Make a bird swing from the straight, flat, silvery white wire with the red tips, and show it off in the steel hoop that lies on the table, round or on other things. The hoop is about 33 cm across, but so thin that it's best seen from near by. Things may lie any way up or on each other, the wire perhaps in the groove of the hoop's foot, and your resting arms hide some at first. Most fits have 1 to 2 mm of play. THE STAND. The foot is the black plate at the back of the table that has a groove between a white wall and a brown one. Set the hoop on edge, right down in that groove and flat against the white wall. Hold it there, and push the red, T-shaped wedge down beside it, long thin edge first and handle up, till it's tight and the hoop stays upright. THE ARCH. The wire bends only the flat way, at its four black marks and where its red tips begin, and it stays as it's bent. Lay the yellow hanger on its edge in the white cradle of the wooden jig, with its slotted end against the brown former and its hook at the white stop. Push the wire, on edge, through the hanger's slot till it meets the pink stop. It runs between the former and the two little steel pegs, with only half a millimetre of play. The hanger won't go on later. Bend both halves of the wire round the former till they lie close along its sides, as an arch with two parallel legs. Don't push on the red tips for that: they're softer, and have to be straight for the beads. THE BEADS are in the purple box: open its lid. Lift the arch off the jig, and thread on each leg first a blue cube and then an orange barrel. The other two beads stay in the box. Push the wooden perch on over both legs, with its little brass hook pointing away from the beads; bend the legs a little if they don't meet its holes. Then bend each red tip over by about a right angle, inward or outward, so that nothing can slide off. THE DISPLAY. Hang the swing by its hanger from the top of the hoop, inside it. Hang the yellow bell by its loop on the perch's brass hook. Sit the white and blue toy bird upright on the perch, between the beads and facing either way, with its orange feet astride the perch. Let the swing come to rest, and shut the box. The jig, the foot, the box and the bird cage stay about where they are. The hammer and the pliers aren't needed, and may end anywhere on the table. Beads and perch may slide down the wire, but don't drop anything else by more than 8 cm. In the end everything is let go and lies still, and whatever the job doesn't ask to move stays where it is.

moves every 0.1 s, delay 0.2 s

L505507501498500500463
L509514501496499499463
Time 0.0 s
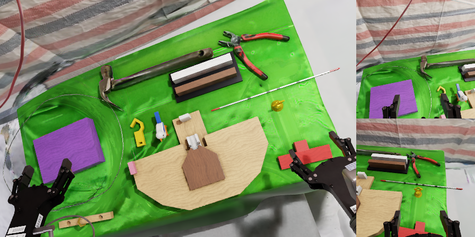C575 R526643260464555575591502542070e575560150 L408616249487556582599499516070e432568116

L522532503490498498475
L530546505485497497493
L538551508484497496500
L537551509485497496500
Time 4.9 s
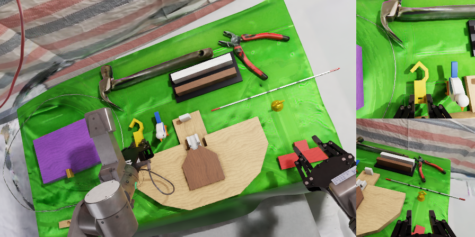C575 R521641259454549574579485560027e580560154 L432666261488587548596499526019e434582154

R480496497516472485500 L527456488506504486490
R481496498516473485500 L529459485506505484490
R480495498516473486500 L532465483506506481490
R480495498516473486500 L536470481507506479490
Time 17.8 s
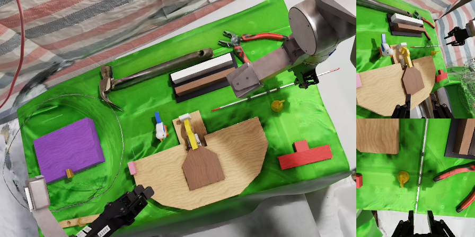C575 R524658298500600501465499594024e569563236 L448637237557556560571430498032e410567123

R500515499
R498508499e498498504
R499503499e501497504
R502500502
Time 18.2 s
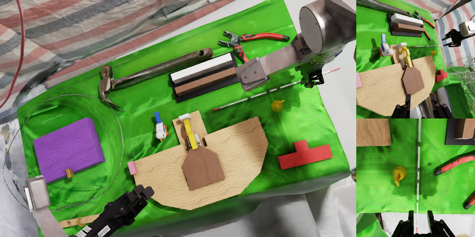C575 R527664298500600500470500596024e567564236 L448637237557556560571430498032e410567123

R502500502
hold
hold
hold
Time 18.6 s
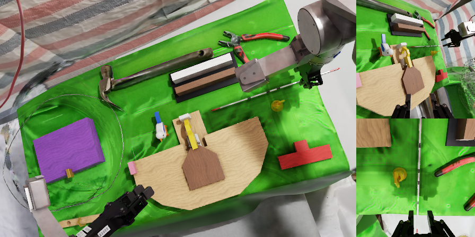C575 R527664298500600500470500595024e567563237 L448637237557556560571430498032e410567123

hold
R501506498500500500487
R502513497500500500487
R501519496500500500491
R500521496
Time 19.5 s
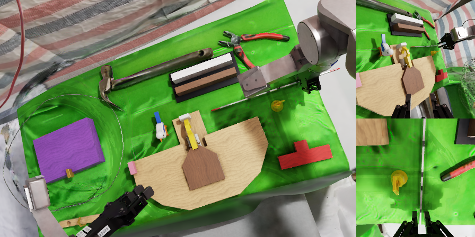C575 R528673298500600500470500596012e563565237 L448637237557556560571430498032e410567123

hold
hold
hold
hold
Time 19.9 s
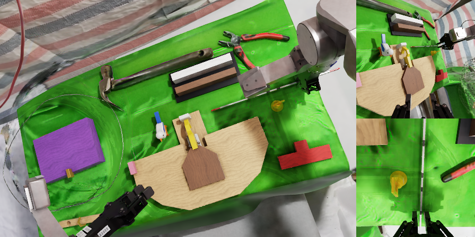C575 R528673298500600500470500596012e562565237 L448637237557556560571430498032e410567123

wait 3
R499501500
R499502500
R500502500
R500502500
R500502500
R500503500
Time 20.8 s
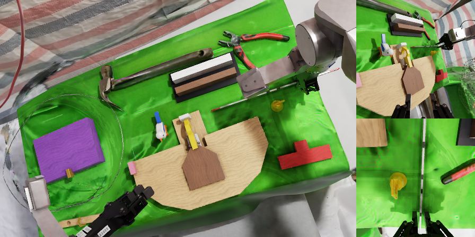C575 R528674298500600500470500596012e561565237 L448637237557556560571430498032e410567123

R500503500
R500502500
R500500500
R500500500
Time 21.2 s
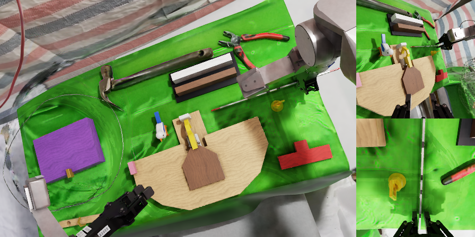C575 R527675298500600500470500596012e560565238 L448637237557556560571430498032e410567123

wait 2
R500501499
R500502499
R500502499
R500502499
R501502499
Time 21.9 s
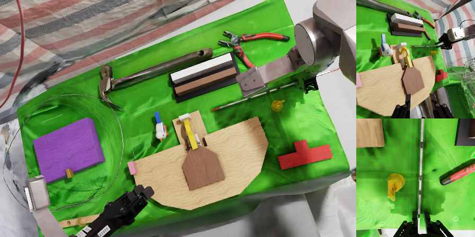C575 R527675298500600500470500596012e559565238 L448637237557556560571430498032e410567123

R501502498
R501502498
R501502498
R501502498
R501502498
R501502498500500500489
R501502498500500500489
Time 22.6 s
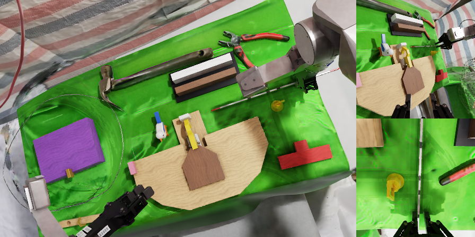C575 R527675299500600500470500595011e559565238 L448637237557556560571430498032e410567123

R501502498500500500495
R501502499
R501502499
R501502498
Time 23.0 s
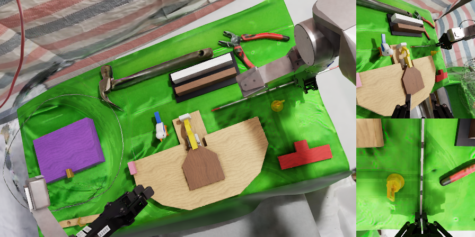C575 R527675299500600501470499595002e559565238 L448637237557556560571430498032e410567123

R501502498
R501502498
R501502498
R501502498
R501502498
R501502498
R501502498
R501502498
R501497498
R501492498
R502479499
R502469500
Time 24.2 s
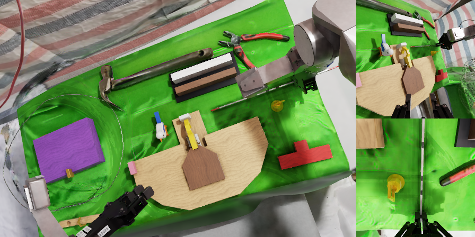C575 R527674298500600501470499595002e562565238 L448637237557556560571430498032e410567123

R501464499
R501465496
R500470485500499500498
R499474476500498500498
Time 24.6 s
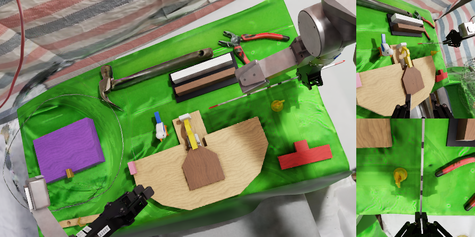C575 R527662298500600500470500595003e569563236 L448637237557556560571430498032e410567123

R498490467500497500498e528492490
R498504463500497500498e523493489
R500523468500497499498
R497535475
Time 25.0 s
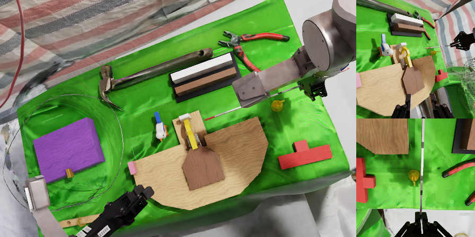C575 R526655287500600501467499595003e578561233 L448637237557556560571430498032e410567123

R496533484
R495525490
R498512497
R500504498
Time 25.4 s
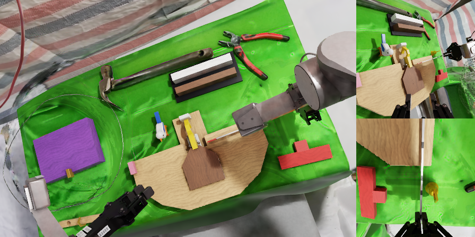C575 R525666281500600502466499594003e578563230 L448637237557556560571430498032e410567123

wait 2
R498501498
R496501498
R494502497499501500498
R496501498
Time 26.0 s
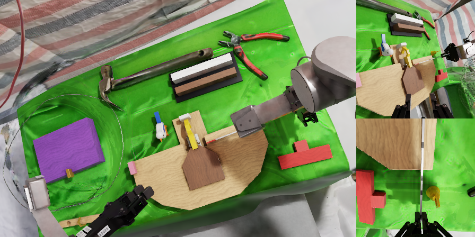C575 R523668280500600501466499594003e576565230 L448637237557556560571430498032e410567123

R496500498
R495500498
R493500497
R496500498
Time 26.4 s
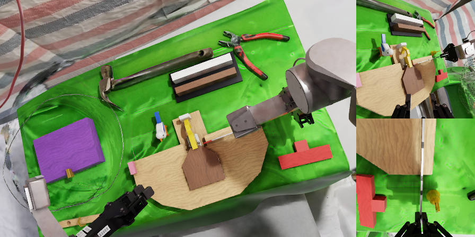C575 R522668280500600501467499594003e575565230 L448637237557556560571430498032e410567123

R496500498
R494500497
R493500496
R495500497e500497504
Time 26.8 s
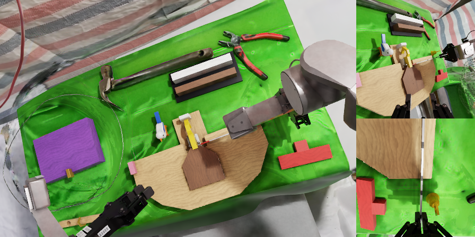C575 R520668279500600501467499594003e574565230 L448637237557556560571430498032e410567123

R495500497e500497505
R496500498
R495500498
R495500498
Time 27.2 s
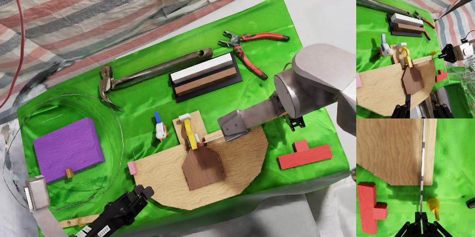C575 R518668278500600500467500594002e573565231 L448637237557556560571430498032e410567123

R494500498
R494500498
R493500497
R496500498
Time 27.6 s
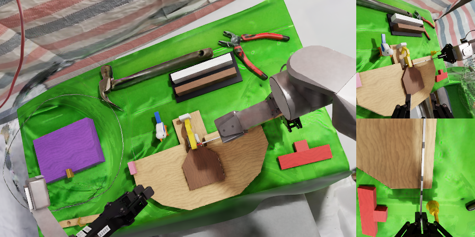C575 R516668278500600501467499594002e572565231 L448637237557556560571430498032e410567123

R496500498
R495500497
R494500497
R495500497
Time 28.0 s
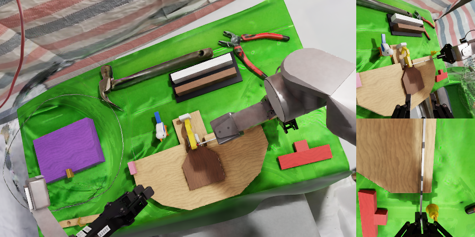C575 R514668277500600501467499594002e571566231 L448637237557556560571430498032e410567123

R497500498e501497504
Re502497504
hold
hold
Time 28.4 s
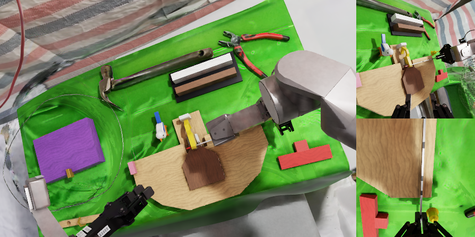C575 R513668276500600500467499594002e571566232 L448637237557556560571430498032e410567123

hold
hold
hold
hold
hold
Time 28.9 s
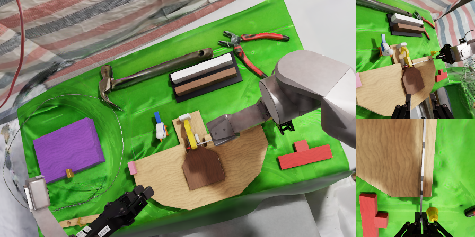C575 R513668276500600501467499594002e571565232 L448637237557556560571430498032e409567123

R493499497 L492502499497498501483
R485498495 L484504498494497501483
R473498492 L464507496488494502488
R467499491 L447510494483492503500
R464499490 L438510495482490505500
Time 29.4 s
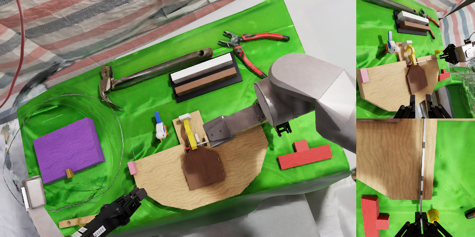C575 R511668275501600500468500595002e569566233 L444639235555561557571430505016e409567123

R465499490 L437510495482489506500
R464499489 L439510496483488505500
R464499489 L439510497483487505500e497509521
R466499489 L440510497483486506500e489504522
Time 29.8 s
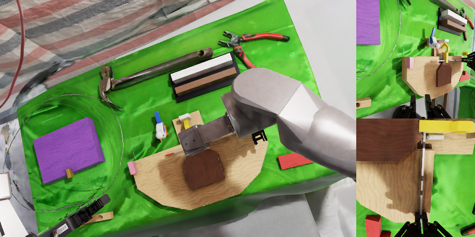C575 R499668271501600501468500595003e561568233 L421644231544578545572439533015e409569127

R465499488 L438511495484487508500
R470499490 L439511494485487508500
R476499492 L440510495485486508500e480497525
R484500494 L440510495485486508500e474493526
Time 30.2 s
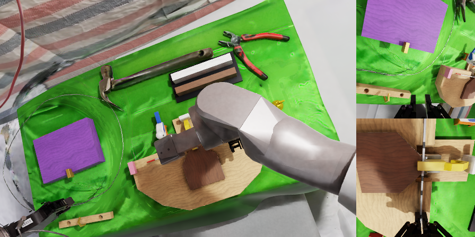C575 R487668267501600501468499595003e553570233 L397649227530590531568457560015e406571136

R487500495 L438511493485487509500
R490499496e497498504 L439512493486486510500
R492499496e499497504 L441511495487485510500e478490530
R494498497 L448510495489486509500e477487528
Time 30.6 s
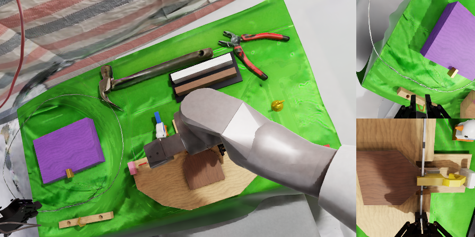C575 R483668266501600501468499595002e549570233 L373654223515598514557480579015e398570146

R496499497 L450509493489489510500
R497499497 L470509496493493506500
R497500498 L487510501497496502500
R498500498 L498513502e494495509
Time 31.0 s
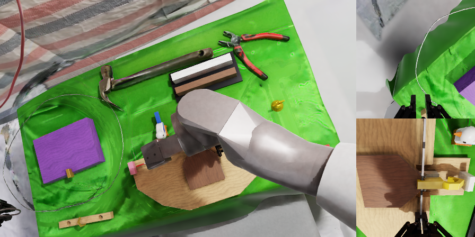C575 R482668266500600501467499594002e549569234 L352658219500600499542501591015e391566156

R498500498 L500514501e494495506
R498500498 L498508499
R498500498 L499503499
R498500498
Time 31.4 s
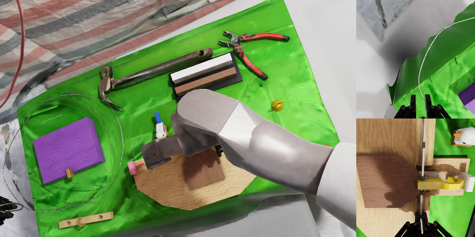C575 R482668266500600501467499594002e549569234 L351663219500600499541501591015e390565160

R498500498
R498500498
R498500498
R499500498
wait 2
R498500498
R497500498
R497500498
R498500498
R498500498
R498500498
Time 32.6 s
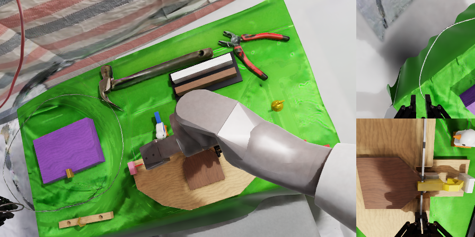C575 R481668266500600501467499595002e548569233 L351663219500600498541501591015e389565160

R499500498
R499500499
R498500499
R499500498
R499500498500500501514
R499500499500500501508
R499500499500500500505
R502500503
R502500503
R502500503
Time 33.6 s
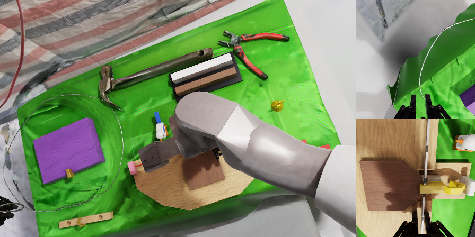C575 R481668264499600500467500594010e549570233 L351663219500600498541501591015e389565160

R502500503
R502500503
R502493502
R501486502
R502488504
R504493507
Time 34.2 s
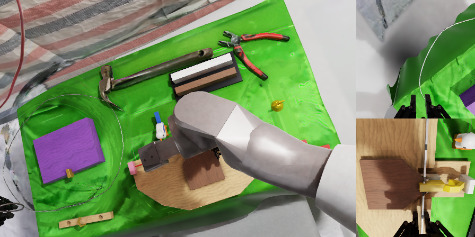C575 R481665264500600500467500595010e549569234 L351663219500600498541501591015e389565160

R514497517500500500500
R521498526
R523499528
R515501518500500500500
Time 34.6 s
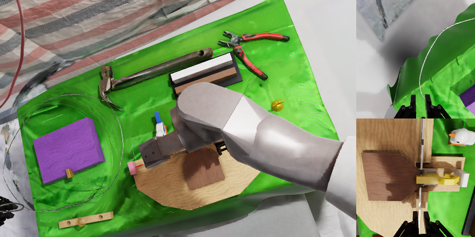C575 R483664268499600500466500594010e551568236 L351663219500600498541501591015e389565160

R508503510e504494507
R505507506e500496505
R504510506
R502509501
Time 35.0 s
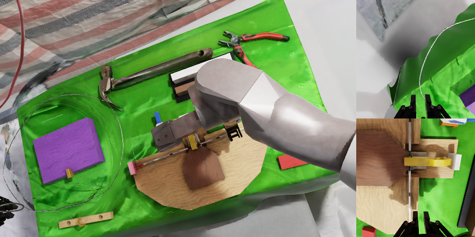C575 R488665274499600499466501594010e553566238 L351663219500600498541501591015e389565160

R500505497
R504503488
R507501481
R510501475
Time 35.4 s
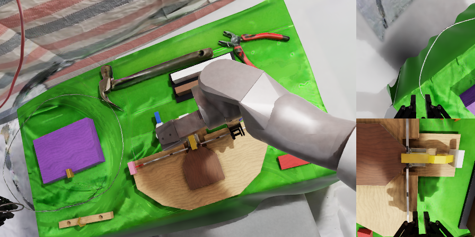C575 R489667274500600500466500594010e553566238 L351663219500600498541501591015e389565160

R510502471
R506503468
R503503467
R499502466
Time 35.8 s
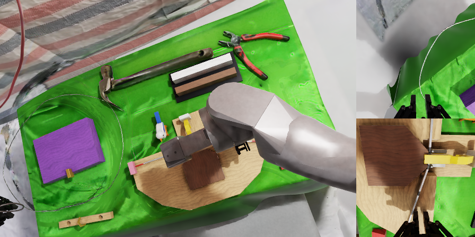C575 R492667264499600501467499594008e559568234 L351663219500600498541501591015e389565160

R496502466
R490502468
R485502471
R482502473
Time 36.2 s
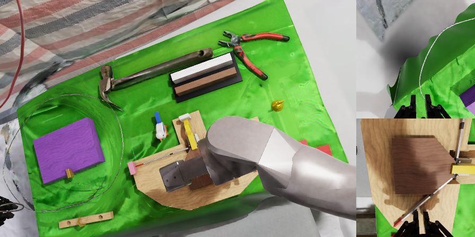C575 R491667255500600502467498595007e561570230 L351663219500600498541501591015e389565160

R482502477498498501500
R485502484
R488501490
R492500494
